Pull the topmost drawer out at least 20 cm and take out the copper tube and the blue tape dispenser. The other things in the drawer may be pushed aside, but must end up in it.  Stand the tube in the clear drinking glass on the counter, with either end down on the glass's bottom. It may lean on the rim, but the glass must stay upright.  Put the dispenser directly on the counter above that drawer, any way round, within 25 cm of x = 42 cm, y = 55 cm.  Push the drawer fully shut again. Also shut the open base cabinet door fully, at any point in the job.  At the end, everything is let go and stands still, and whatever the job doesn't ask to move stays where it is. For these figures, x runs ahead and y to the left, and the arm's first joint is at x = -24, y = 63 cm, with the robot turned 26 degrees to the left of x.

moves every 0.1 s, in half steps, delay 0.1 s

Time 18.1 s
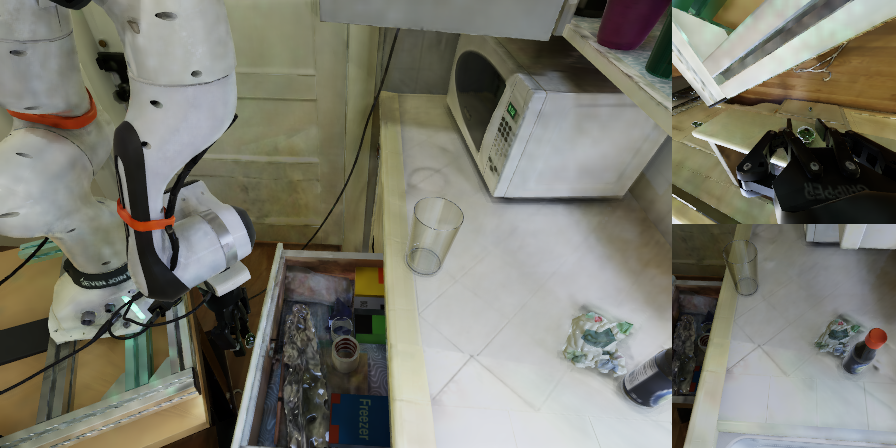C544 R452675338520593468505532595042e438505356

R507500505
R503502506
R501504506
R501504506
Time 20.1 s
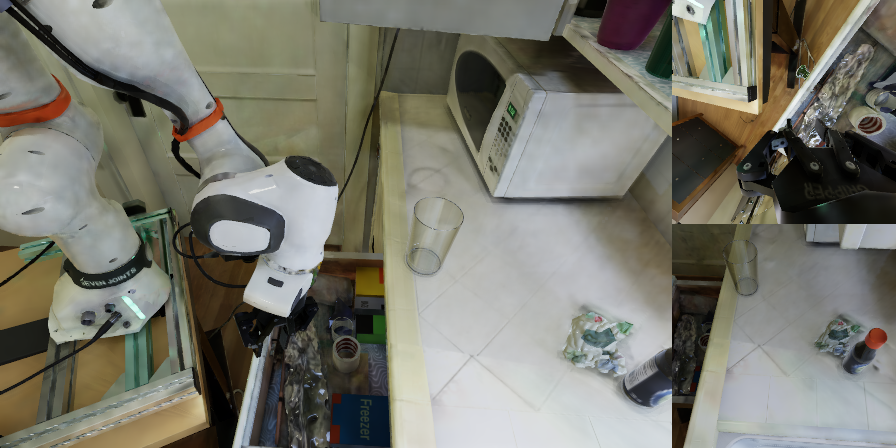C544 R473650321475595484589530536042e417496351

R550526406492562512500
R543524419494554511500
R528520440496540511500
R517516456496528511500
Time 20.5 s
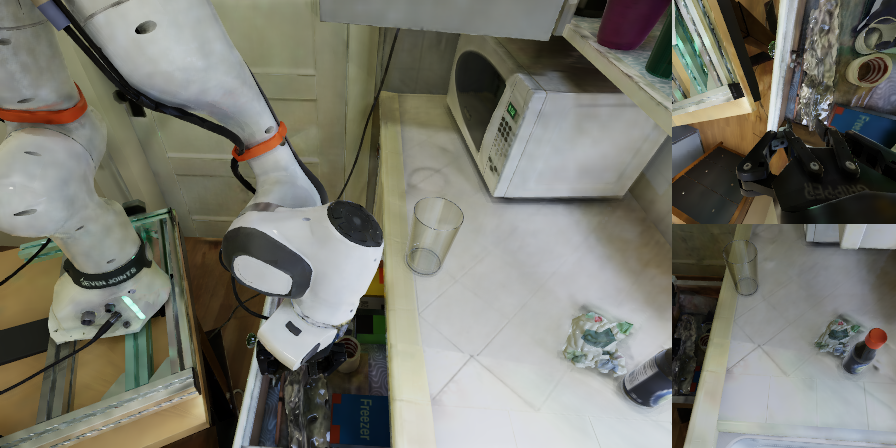C544 R481652309472596491596529507042e430500353

R504512475498516513500
R496510487498508513500
R491510494498506513500
R489508498498504513500
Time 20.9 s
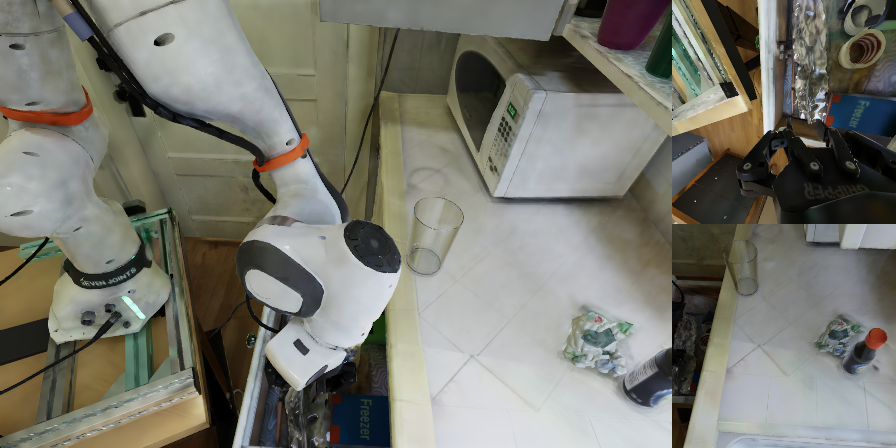C544 R483653306471595492596529501042e434502353

R487508498500502510500
R487508498500502510500
R492508499499502508500
R496506499499502506500
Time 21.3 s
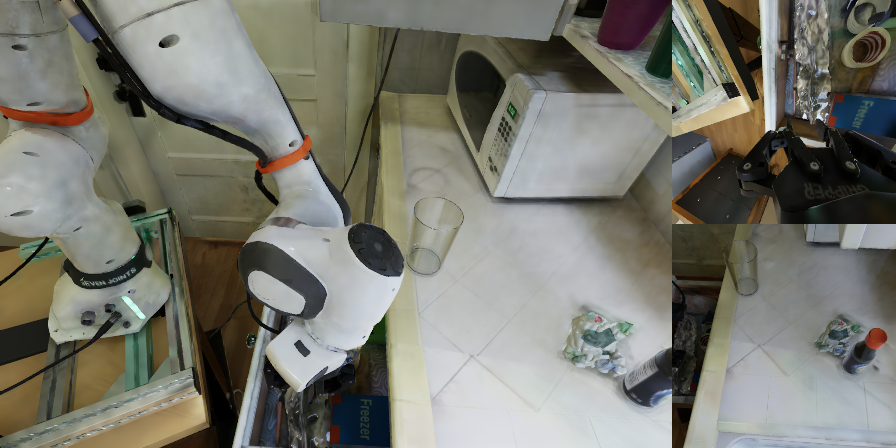C544 R482653306468594493595532500042e435503353

R500504500
hold
hold
hold
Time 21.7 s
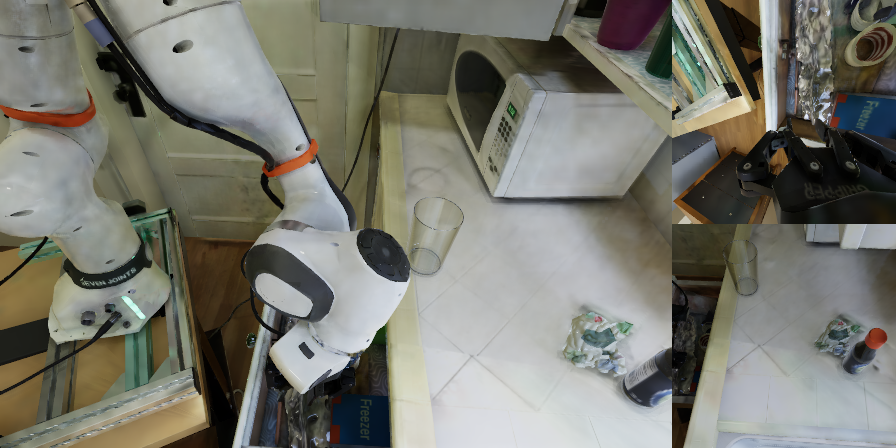C544 R482654306466594492594534499042e436504353

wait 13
R496500501
R496500501
R496500501
hold
hold
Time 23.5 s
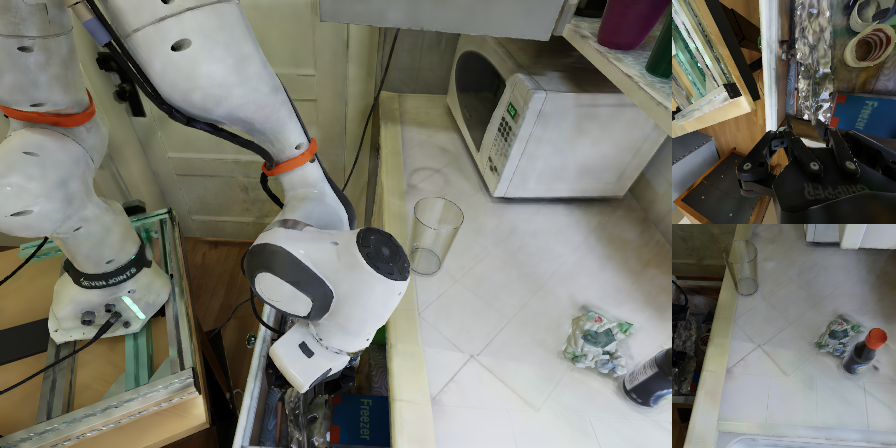C544 R482654306466594492594534499042e436504353

hold
hold
R495516495500498500476
R489530494500498500476
R479564487500498500480
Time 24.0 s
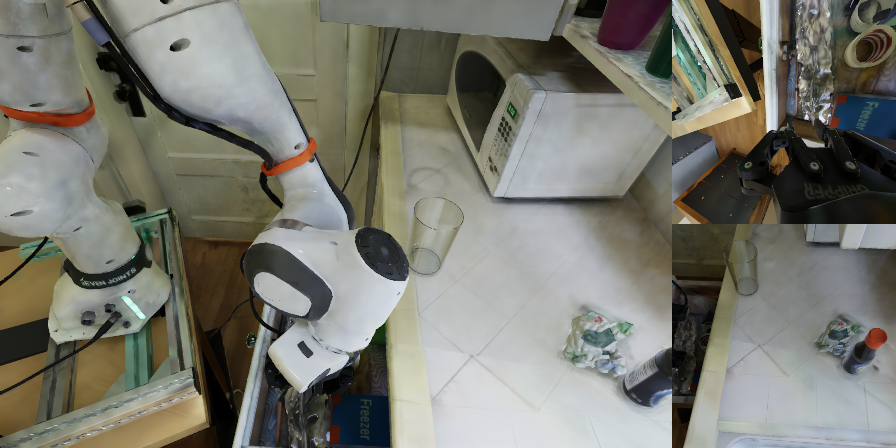C544 R481654307466594493594534499030e437504353

R474598480498496498489
R471622473498492498500
R468634471498490500500
R473622474498492500500
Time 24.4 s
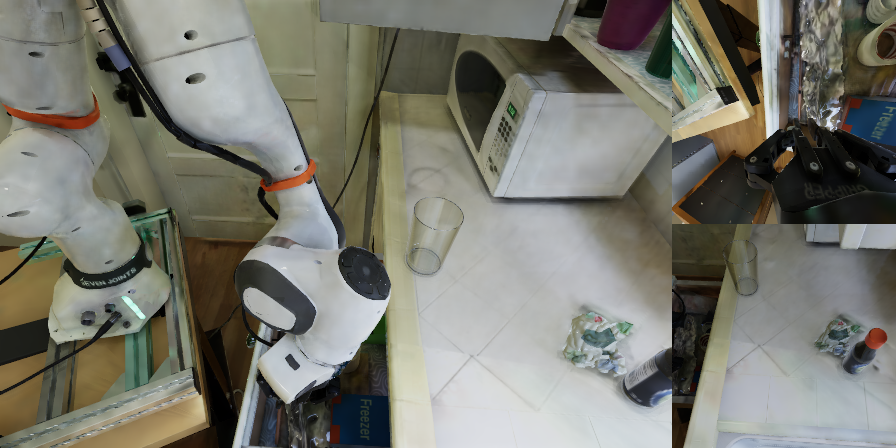C544 R476666306467594493594533499018e443508353

R480606477500492500500
R488584480500492500500
R495566483500492498500
R503552483500494498500
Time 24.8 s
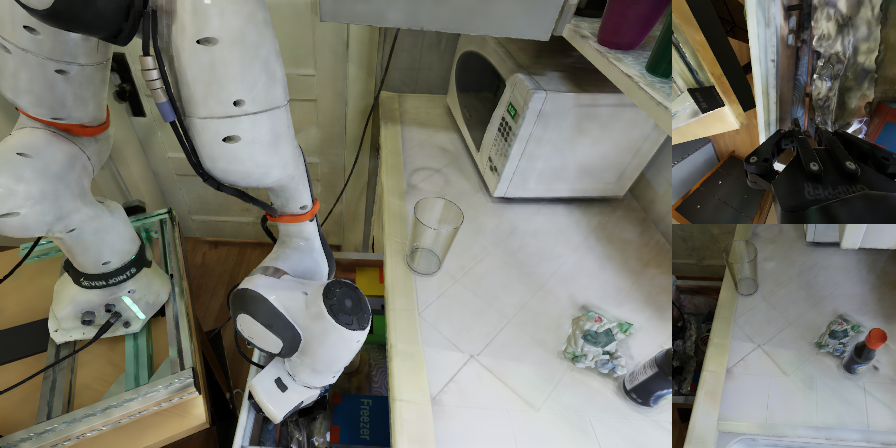C544 R471677304465593492594535499018e452515352

R506542487502494498500
R506538489502494498500
R504536487502494498500
R504532489502494498500
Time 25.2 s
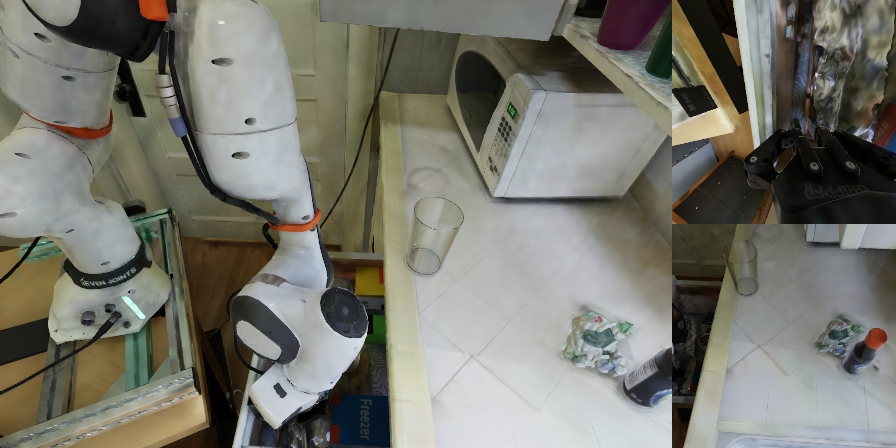C544 R471680304466594491594534499018e454518351

R502530489502494498500
R502528489502494500500
R503526491502494500500
R503526491502494500500
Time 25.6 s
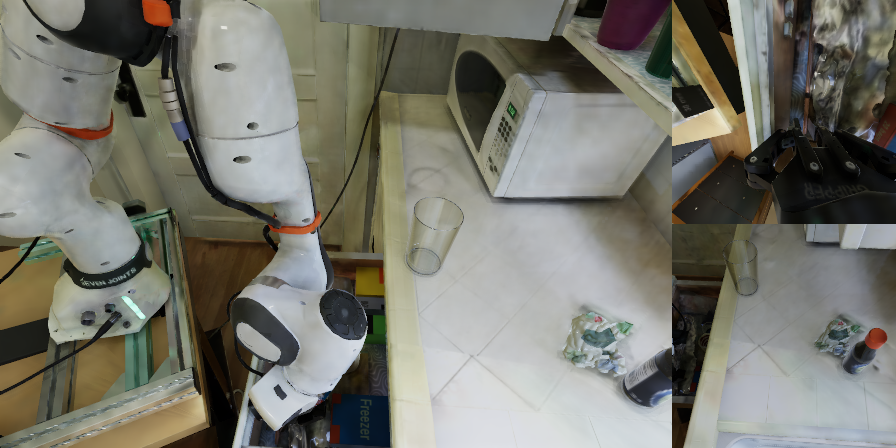C544 R472680303466594491594534499018e455518350

R503526491502494500500
R501522492
R501516492
R499512494
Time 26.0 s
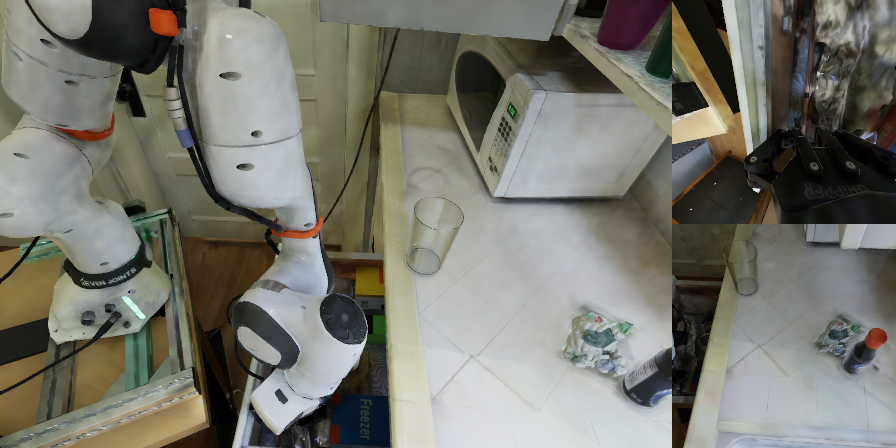C544 R472682303466594492594534501018e455519350

R499512494
R499512496
R499512496
R499512496498500500481
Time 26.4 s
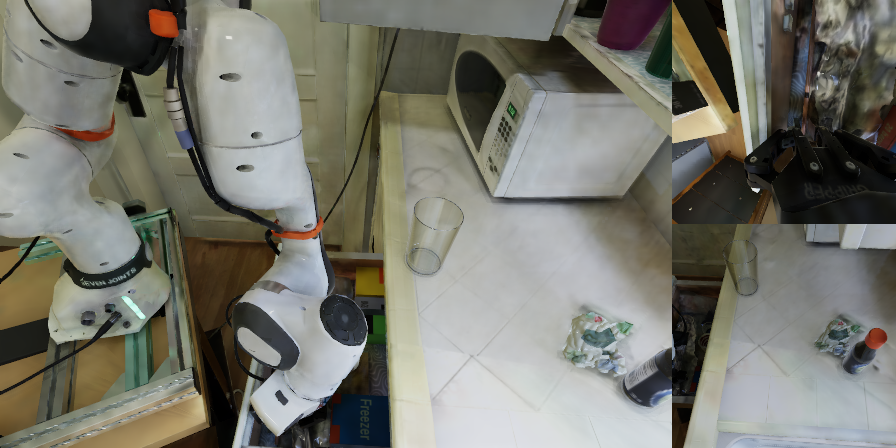C544 R472682303466594492594534502018e456520350

R499512496498500500481
R497510496498500500485
R498508498500500500493
R498508498500500500494
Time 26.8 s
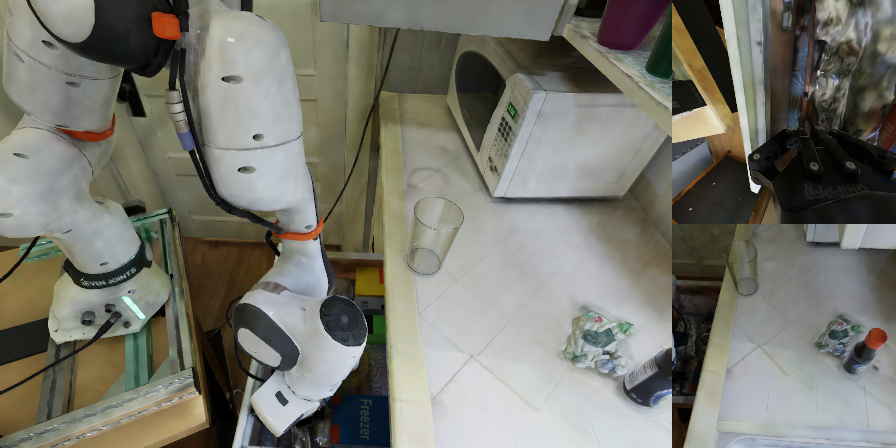C544 R472683303466594492594534502006e455519350

R498508498500500500494
R498508498
R498508498
R498508498
R498508498
R498508498
R498508498
R502492498
R504476497
R512436498
R518396497
R527350503500496500494
R533318513502492500494
R543302535505480493494
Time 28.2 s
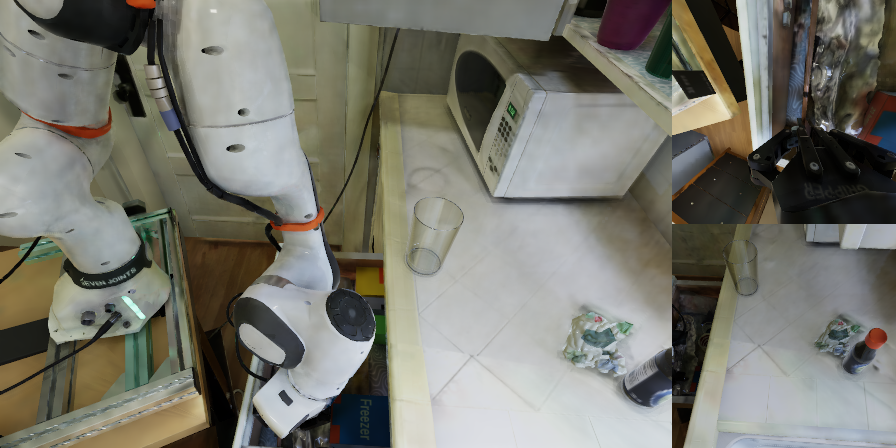C544 R476671300467594490594533504006e448513351

R549300550506470489494
R557306567509456482494
R559314579510444478494
R559320583512434478494
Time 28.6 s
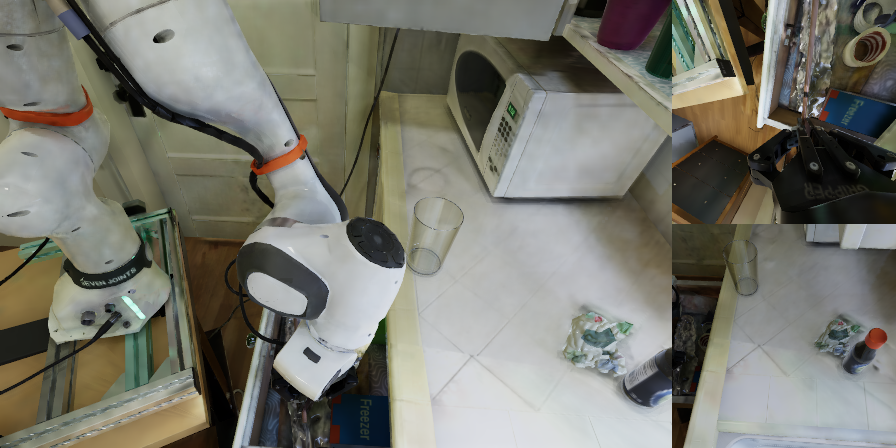C544 R490645305478597487594525524006e428500351

R557324583514430477494
R560328585514426477494
R562332585512422476494
R564342588510416478494
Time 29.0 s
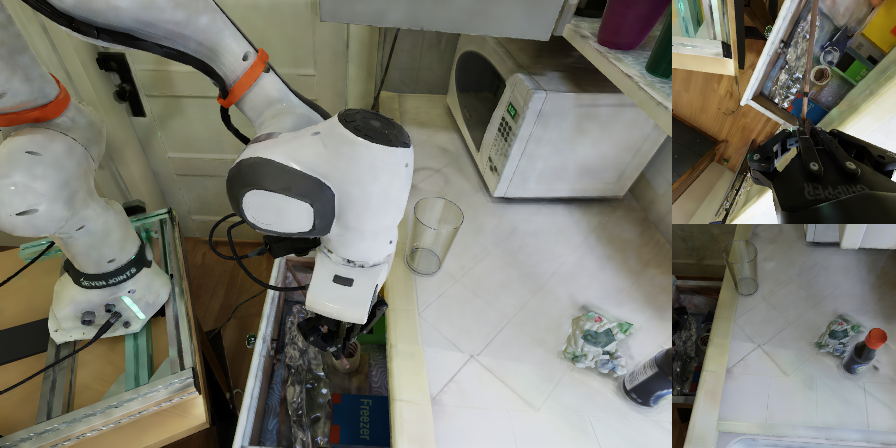C544 R503621316496599489581510557006e409494349

R567350592508412478494
R566368596509410480494
R564382600509408482494
R561402607507408484494
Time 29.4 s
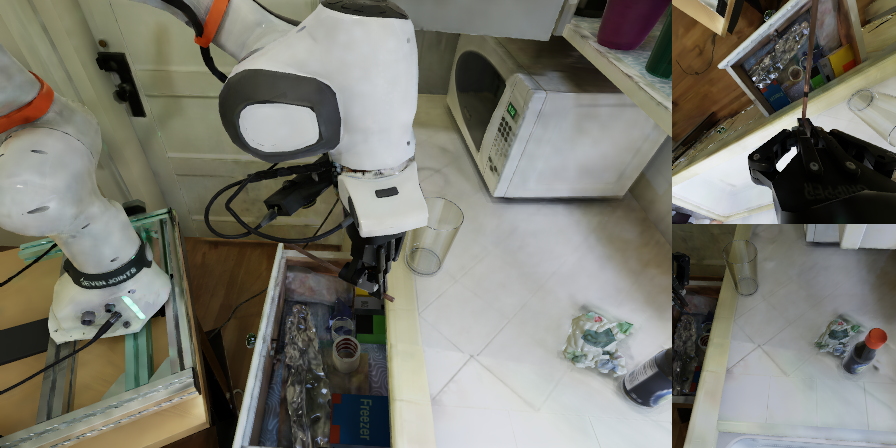C544 R517601329514599494547499588006e398493347

R560416607507408484494
R558426608506408487494
R559432605506406487494
R563432605505406485494
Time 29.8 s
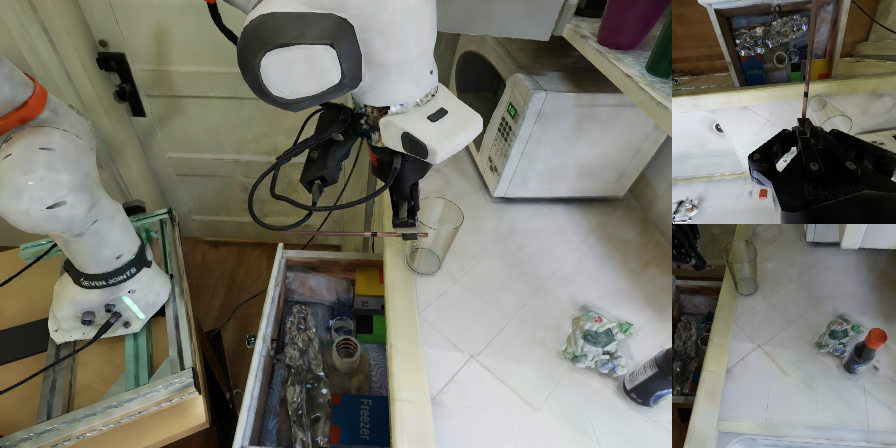C544 R528590345523597505501495600006e398494345

R565434602505406485494
R566436600503408485494
R568438600503408485494
R566440596502412487494
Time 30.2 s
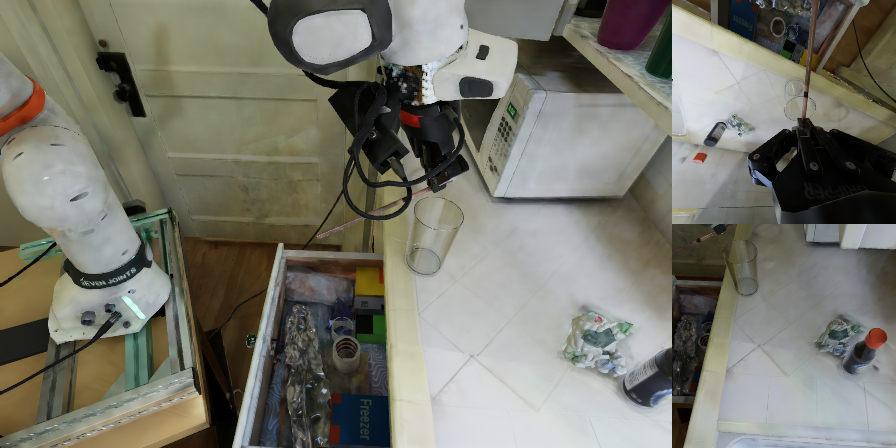C544 R538580360528594520454495589006e403494345

R565442592500414488494
R556450577498426490494
R550456566499436492494
R537468546497454496494
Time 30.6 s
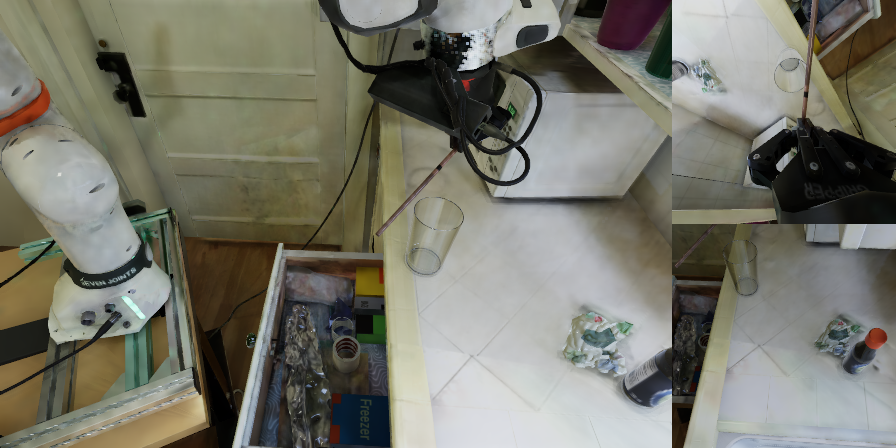C544 R547573373525591532423499564006e412495351

R526474532498466498494
R511482518498480500494
R502486510500488502494
R493488505501494504494
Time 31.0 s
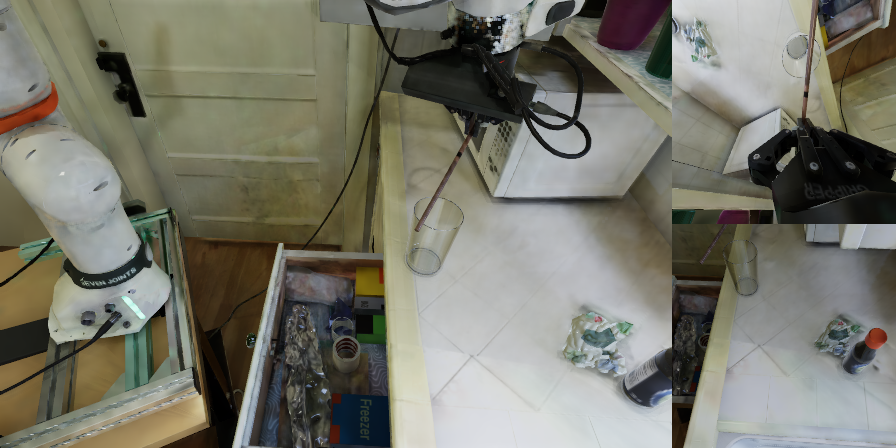C544 R552572377523591533416502553006e417495357

R489488504503496504494
R489488504
R487488506
R489490506
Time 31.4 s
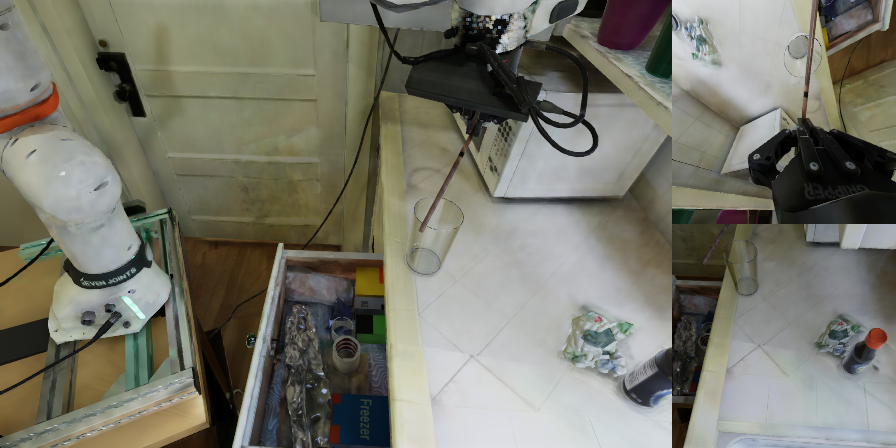C544 R551571377522592534415501552006e418496358

R493492505
R495494505
R494496503
R496498501
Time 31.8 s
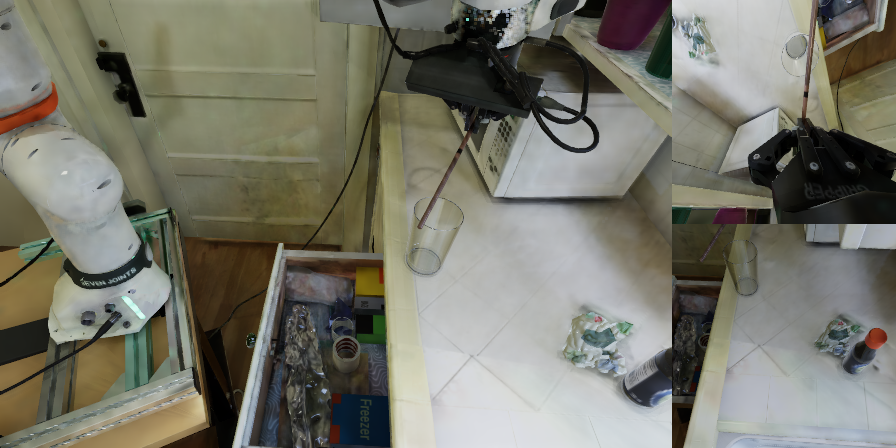C544 R551570377521592534414500552006e418496358

hold
hold
hold
hold
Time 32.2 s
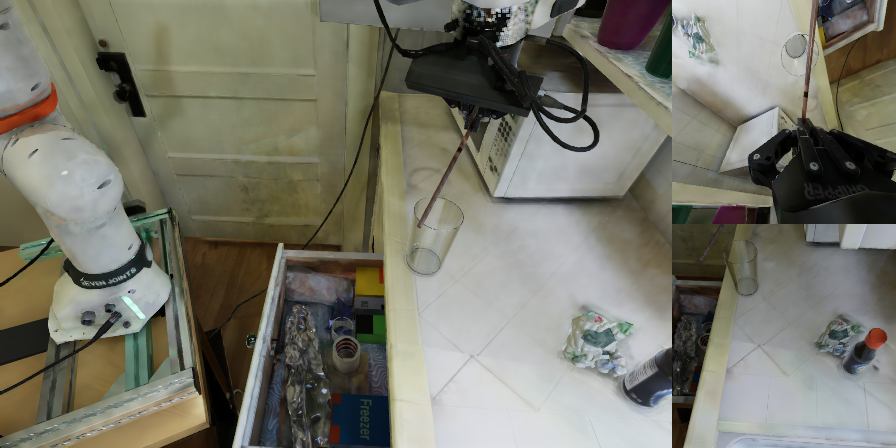C544 R551570377521591535414500552006e417495357

R498504500
R498504500
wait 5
R502492500505502495494
R502486500511502492494
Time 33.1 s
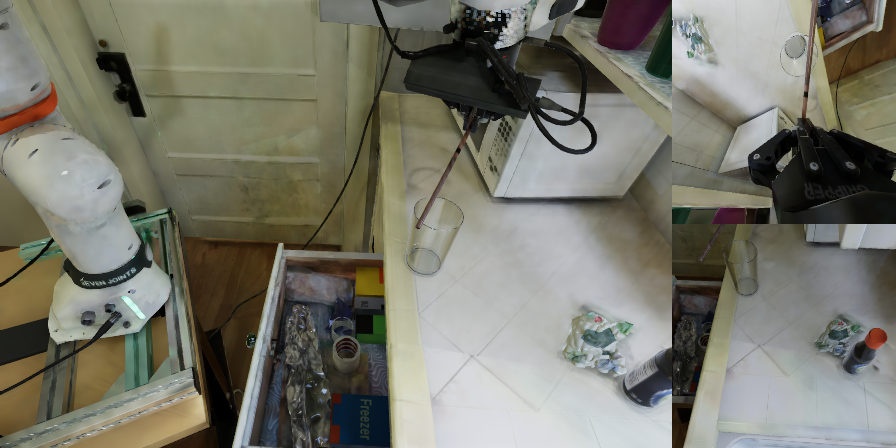C544 R550570377521591535414500552006e417495356

R504472501525504481494
R506460499538504473494
R505444495552506462494
R503434491563506454494
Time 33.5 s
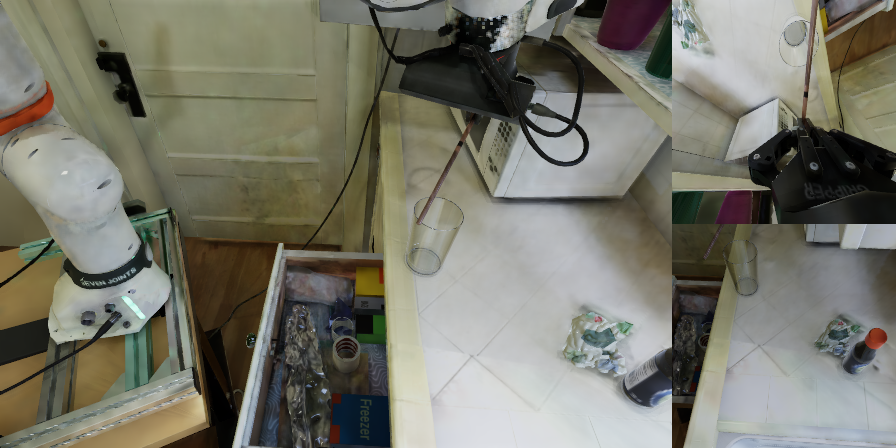C544 R551566379528584546416499554006e414495352

R500428490566508450494
R497428492566506450494
R493442495559506455494
R493456495552506460494
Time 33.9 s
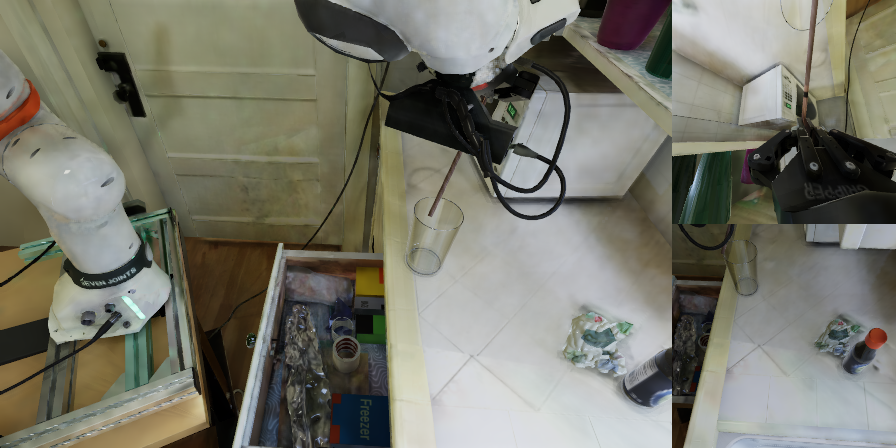C544 R552555377548552570418498558006e406496338

R490492490541504466494
R489520482531504470494e488530421
R487560474522504476494e502530431
R486586468517504479494
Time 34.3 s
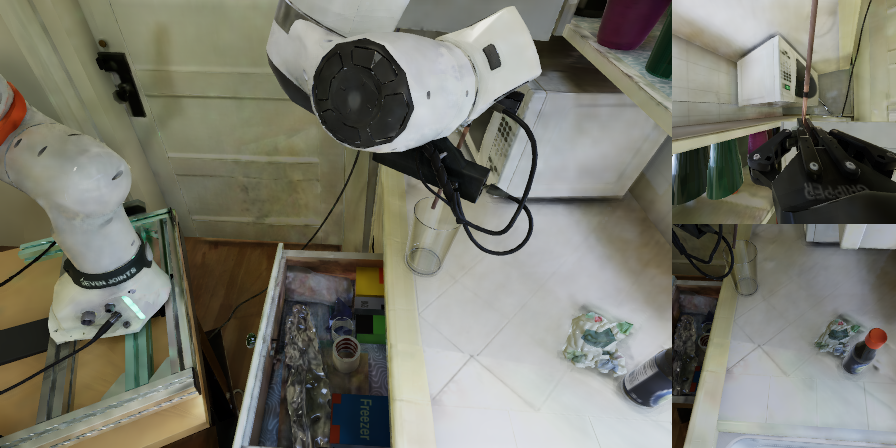C544 R550556376554532578419496558006e403499327

R493600473509502484494
R498604478504502487494
R503584483500502488494
R509566484498502488494
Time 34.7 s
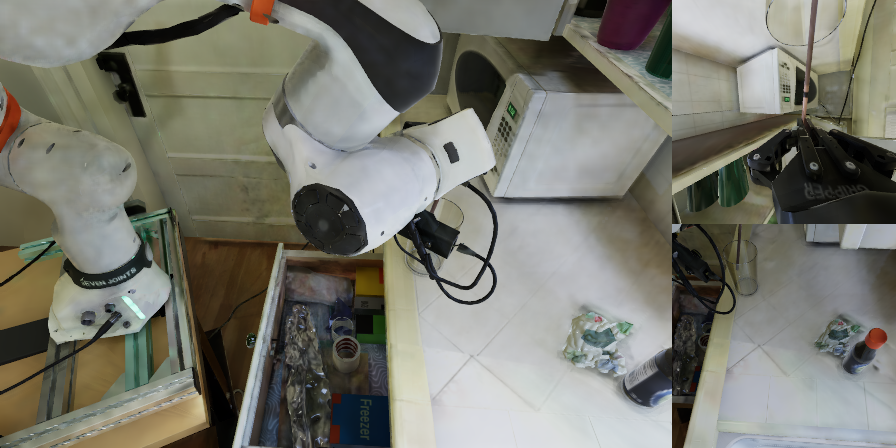C544 R546575373556524579419495558006e406503319

R515544483496502490494
R519532480496504490494
R521522478496504490494
R522516476494504489494
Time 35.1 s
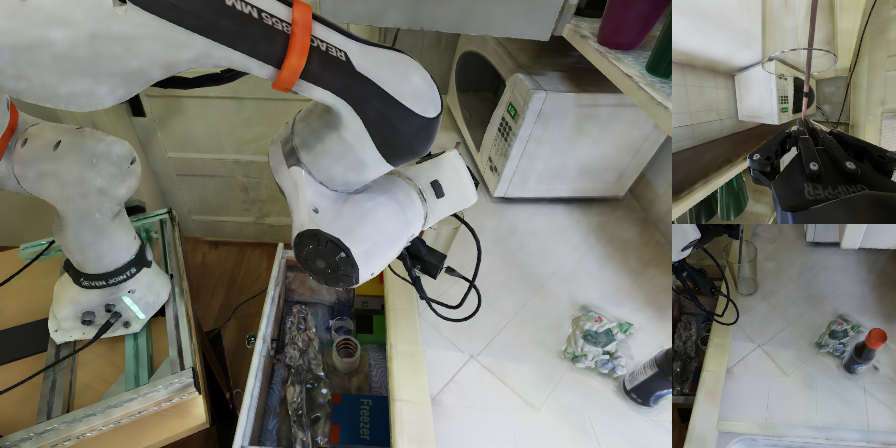C544 R545583374555523580418495557006e410506316

R522506476494506489494
R522502474494506491494
R521502472492506491494
R521502472492506491494
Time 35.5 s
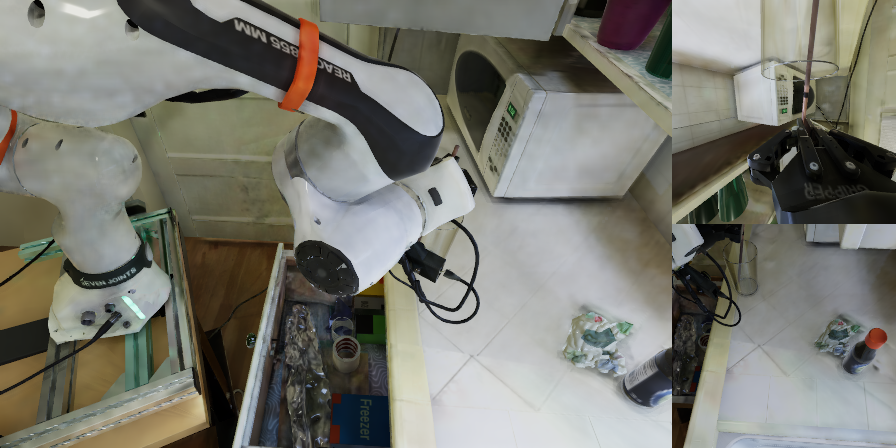C544 R545584375555522581418495557006e411507315

R521502472490506492494
R521502472490506492494
R519500472491506494494
R515500479493504497494
